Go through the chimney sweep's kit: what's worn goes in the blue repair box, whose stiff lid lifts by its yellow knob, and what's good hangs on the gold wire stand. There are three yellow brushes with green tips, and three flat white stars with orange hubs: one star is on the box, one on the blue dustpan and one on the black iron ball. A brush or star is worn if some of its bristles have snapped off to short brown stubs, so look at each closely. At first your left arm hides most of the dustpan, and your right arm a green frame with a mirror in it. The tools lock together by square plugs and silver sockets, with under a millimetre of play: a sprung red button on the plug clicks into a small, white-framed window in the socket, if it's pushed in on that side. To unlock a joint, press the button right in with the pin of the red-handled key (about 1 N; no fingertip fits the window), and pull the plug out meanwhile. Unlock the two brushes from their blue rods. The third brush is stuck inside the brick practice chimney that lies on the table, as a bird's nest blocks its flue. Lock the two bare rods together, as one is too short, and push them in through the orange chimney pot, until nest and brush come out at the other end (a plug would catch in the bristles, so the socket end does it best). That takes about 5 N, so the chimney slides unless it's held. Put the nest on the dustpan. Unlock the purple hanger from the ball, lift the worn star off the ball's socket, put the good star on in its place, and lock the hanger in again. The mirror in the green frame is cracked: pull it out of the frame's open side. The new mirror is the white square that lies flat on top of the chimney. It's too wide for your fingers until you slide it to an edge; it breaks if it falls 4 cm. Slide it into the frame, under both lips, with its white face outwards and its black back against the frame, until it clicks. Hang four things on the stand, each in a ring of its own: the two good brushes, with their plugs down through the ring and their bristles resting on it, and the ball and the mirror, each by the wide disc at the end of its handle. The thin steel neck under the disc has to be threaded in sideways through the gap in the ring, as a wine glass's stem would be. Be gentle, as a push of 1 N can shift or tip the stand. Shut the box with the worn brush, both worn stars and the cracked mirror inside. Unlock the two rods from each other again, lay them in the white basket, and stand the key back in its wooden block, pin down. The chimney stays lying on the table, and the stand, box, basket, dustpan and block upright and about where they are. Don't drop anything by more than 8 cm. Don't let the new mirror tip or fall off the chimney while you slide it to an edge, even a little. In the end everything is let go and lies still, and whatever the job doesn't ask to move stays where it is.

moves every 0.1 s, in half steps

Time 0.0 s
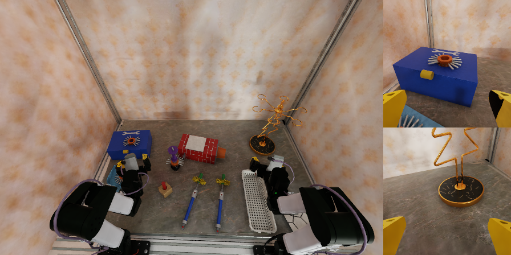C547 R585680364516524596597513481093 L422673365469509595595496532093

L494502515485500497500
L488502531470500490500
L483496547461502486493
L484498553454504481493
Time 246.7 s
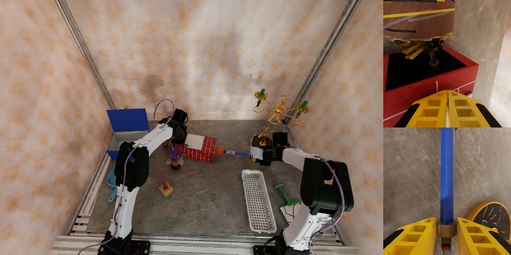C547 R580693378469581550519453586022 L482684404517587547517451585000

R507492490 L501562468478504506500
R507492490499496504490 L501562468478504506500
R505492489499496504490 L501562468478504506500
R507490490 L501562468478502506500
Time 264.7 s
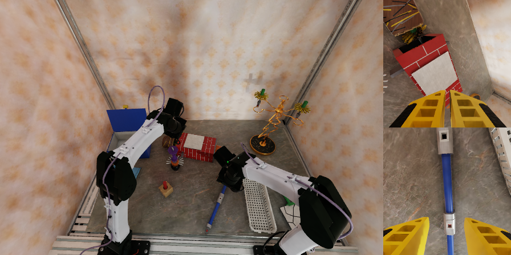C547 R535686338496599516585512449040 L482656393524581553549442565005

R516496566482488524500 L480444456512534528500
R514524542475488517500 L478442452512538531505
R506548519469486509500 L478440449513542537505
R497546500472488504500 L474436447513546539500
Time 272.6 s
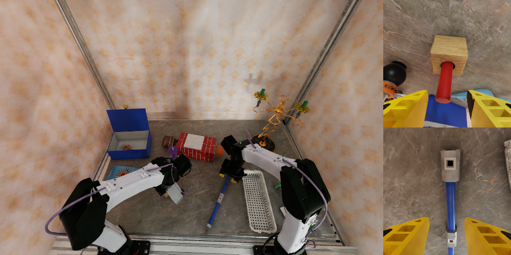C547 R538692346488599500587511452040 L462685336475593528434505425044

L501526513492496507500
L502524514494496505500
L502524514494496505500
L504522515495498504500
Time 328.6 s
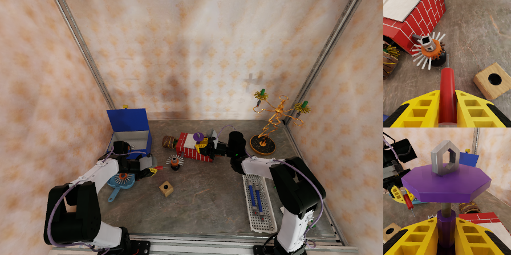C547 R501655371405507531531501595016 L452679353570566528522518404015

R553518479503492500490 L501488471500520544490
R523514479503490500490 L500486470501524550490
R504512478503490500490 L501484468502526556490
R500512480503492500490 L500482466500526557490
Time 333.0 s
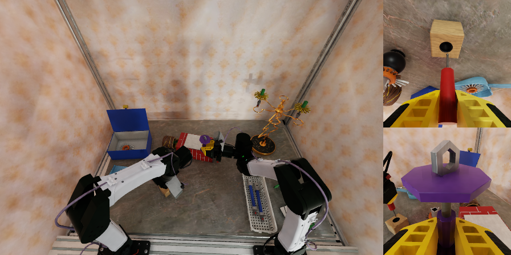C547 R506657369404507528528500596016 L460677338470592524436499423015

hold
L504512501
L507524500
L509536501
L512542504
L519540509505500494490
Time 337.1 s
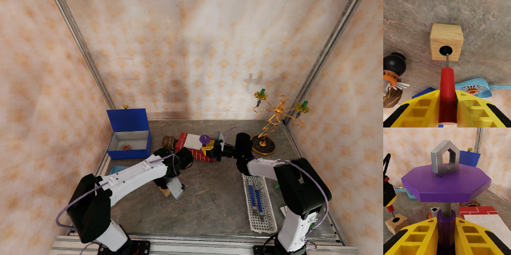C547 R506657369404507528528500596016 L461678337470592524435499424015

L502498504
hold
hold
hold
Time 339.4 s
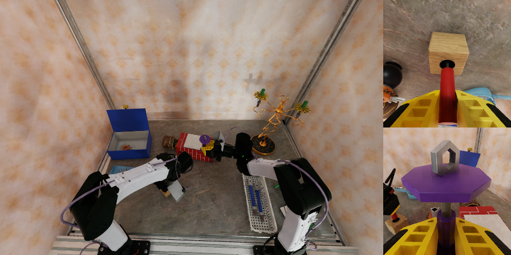C547 R506657369404507528528500596016 L462685338470592524436499423015

L503502500
L503502500
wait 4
L503508500
L502512501
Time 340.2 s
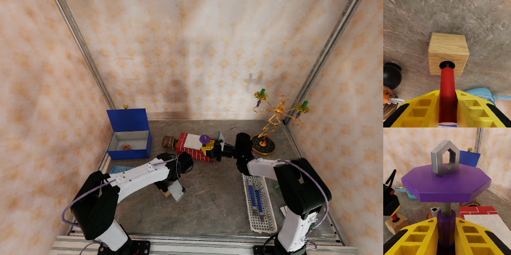C547 R506657369404507528528500596016 L462686338470592523436499423015

L502514501
L500518500
L500520500
L500518500
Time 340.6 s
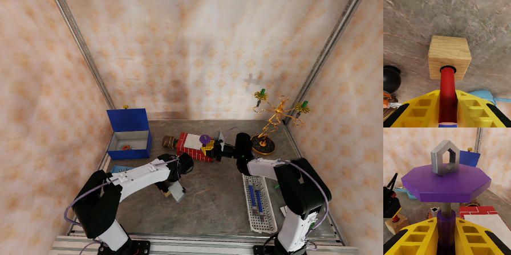C547 R506657369404507528528500596016 L462688338470592523436499423015

L500512500
L500508500
L500506500
L500506500
L500504500
L500504500
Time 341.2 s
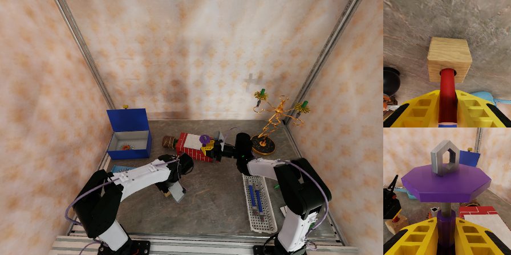C547 R506657369404507528528500596016 L462689338470592523436499423015

hold
hold
hold
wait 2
L500500500503500500521
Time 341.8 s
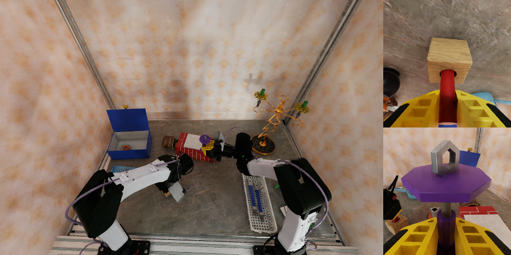C547 R506657369404507528528500596016 L462689338470592524436499423017

L500500500503500500521
L500500500501500498518
hold
hold
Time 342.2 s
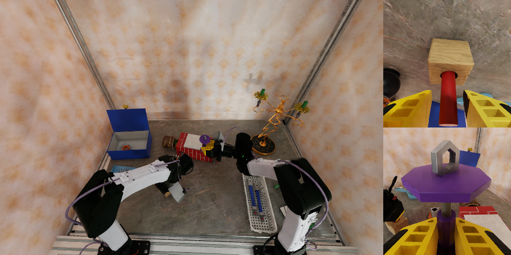C547 R506657369404507528528500596016 L462690338470592524436500423035

L500496497
L500452500
L499408502
L501400508502488494500
L502410511503476490500
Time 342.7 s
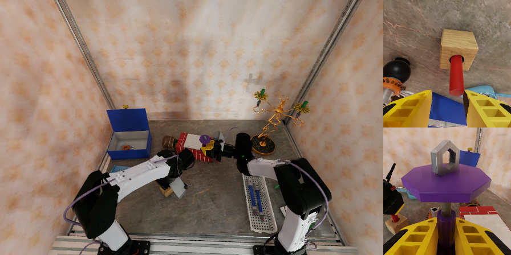C547 R506657369404507528528500596016 L464681340472593525437503422035

L494444508499464487500
L490464510498456486500
L497474515499450484506
L501482518499450482506
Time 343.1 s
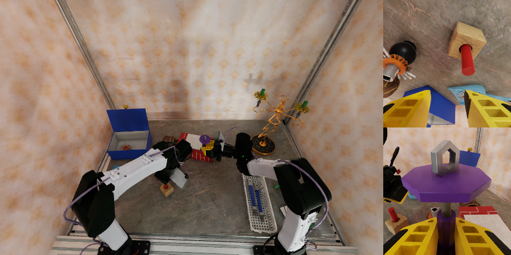C547 R506657369404507528528500596016 L464676343476594522455510411039

L505486521499448482506
L505486521499448482500
L508486523500448480500
L510486524500448480500
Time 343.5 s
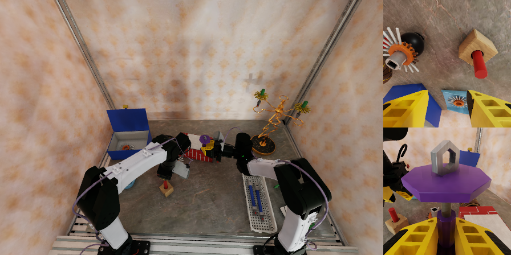C547 R506657369404507528528500596016 L465674348481596519479515403043

L508486523500446480500
L510486524501446478500
L510486524499446477506
L511488525499448477506
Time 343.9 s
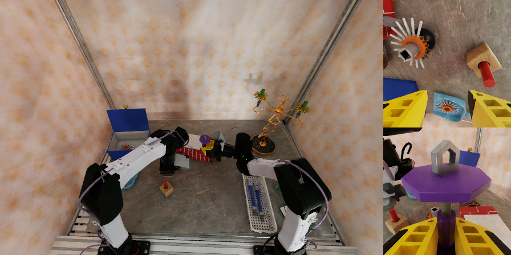C547 R506657369404507528528500596016 L466673352487598516506517402047

L512492528499448477506
L512500528501448478500
L513504529502446477500
L516506536503446475500
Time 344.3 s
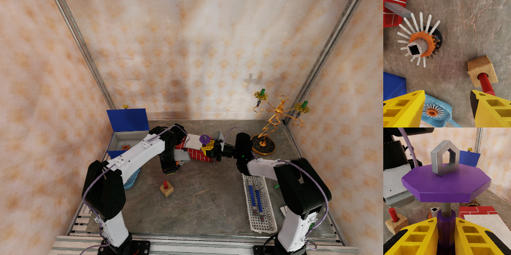C547 R506657369404507528528500596016 L466674354492599513531515406051

L521504543506446475505
L523504549509446474505
L525502550510446473505
L524502552511446471500
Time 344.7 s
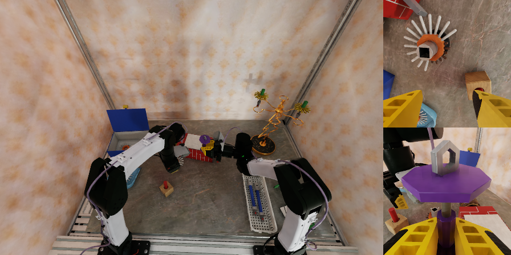C547 R506657369404507528528500596016 L467676357498599513555512417057

L523502554513446472500
L523504554513446472500
L522508551509450474500
L520510547508454476500
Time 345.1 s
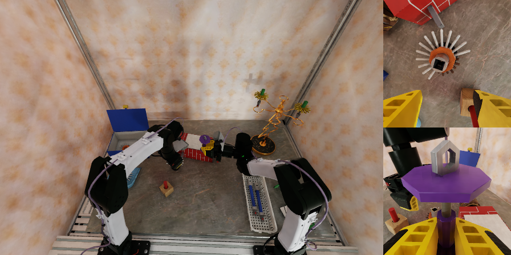C547 R506657369404507528528500596016 L469677362504598517575508434058

L517510542507460480500
L516508539507464480506
L516508536507466483506
L514510535506466482500
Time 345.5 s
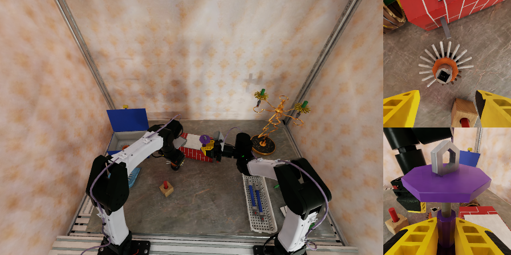C547 R506657369404507528528500596016 L471678366508597521585504448063

L509512531506472485500
L507510525504480488500
L505510521503488492500
L506506519502492494500
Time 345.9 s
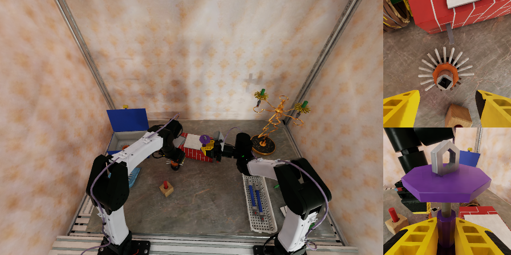C547 R506657369404507528528500596016 L471679367510597522590501456063

L505506516504496495500
L505506516
L504504515
L503506512
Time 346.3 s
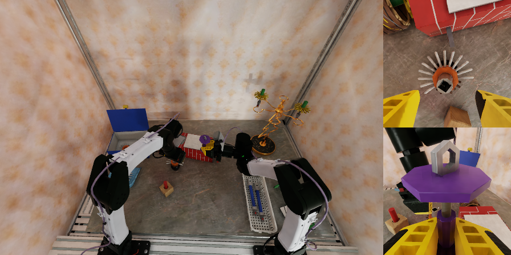C547 R506657369404507528528500596016 L472679368511597523590500457063

L501504508
L502502504
hold
hold
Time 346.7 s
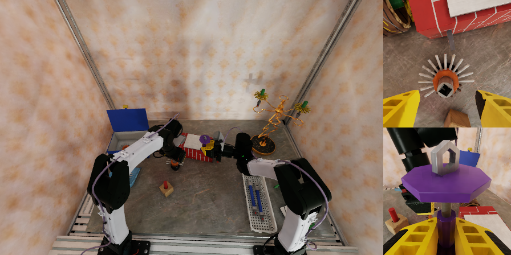C547 R506657369404507528528500596016 L472679369512596524590500457063

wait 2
L497510500499484502500
L496520499499466502500
L494534501499466502500
L494538501500472503500
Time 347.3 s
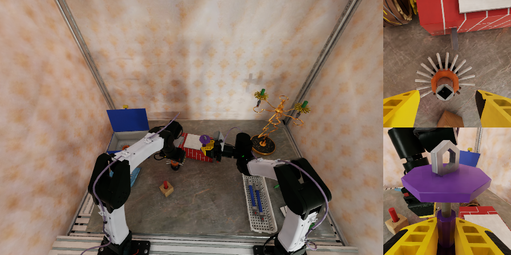C547 R506657369404507528528500596016 L472683369511597523595497468063

L492534504502480504500
L495524506504488505500
L497518508505494506500
L497518508505496506500
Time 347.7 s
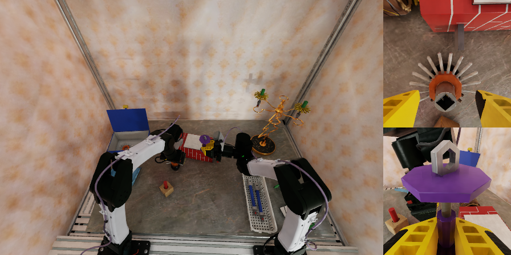C547 R506657369404507528528500596016 L472687369511597523597495474063

L494520505505498506500
L495520504504498508500
L495518504504500508500
L495510506505500506500
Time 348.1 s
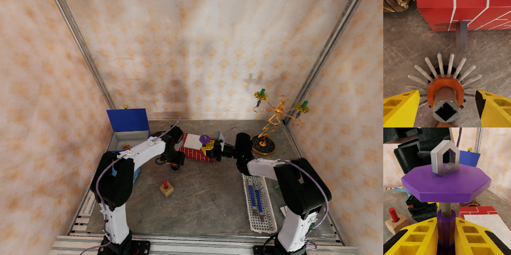C547 R506657369404507528528500596016 L472690369511597523597495475063

L496506505505500506500
L495502504504500508500
L493502502504500508500
L494502501504500508500
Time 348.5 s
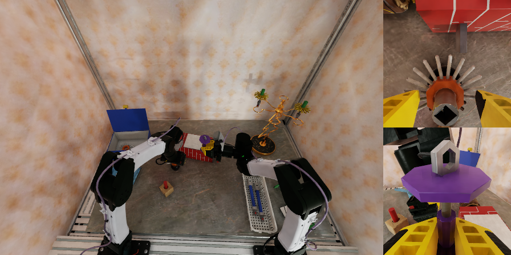C547 R506657369404507528528500596016 L472690369511597524597495475063

L494502501504500508500
L494500501502500507500
hold
hold
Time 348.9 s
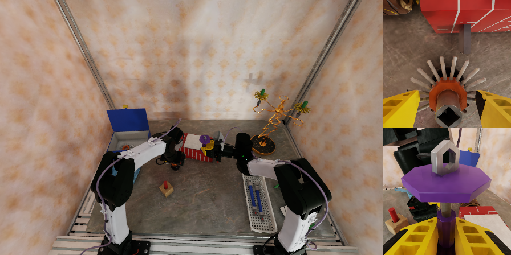C547 R506657369404507528528500596016 L471690370508596525597498475063

L498500499500500503468
L501500498499500502468
L501500498499500502482
L497500498497500500492
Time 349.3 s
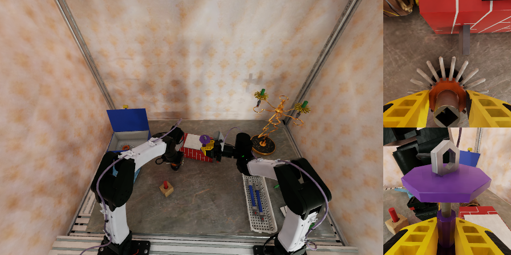C547 R506657369404507528528500596016 L471690370508596526597499475039

L498500496497500500492
L498500496497500500492
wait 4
L498466496
L496434492
L496400495
L495380496
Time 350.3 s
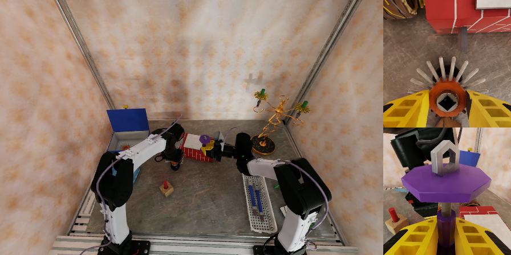C547 R506657369404507528528500596016 L471684370506597524597500475039

L468400506504496498490
L442428515505492496490
L425452517505488496490
L420456525508488496490
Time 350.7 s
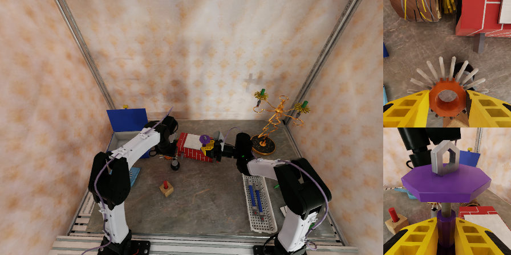C547 R506657369404507528528500596016 L462678372503598522598501482039

L426454533511492495490
L430454535514494495490
L428454541514494495490
L427460543514494495490
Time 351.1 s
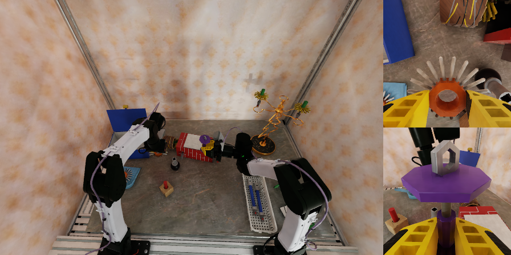C547 R506657369404507528528500596016 L449677377501597523600502491039

L428462544514494495490
L428472544511494495490
L430480545508494496490
L430488545506494495490
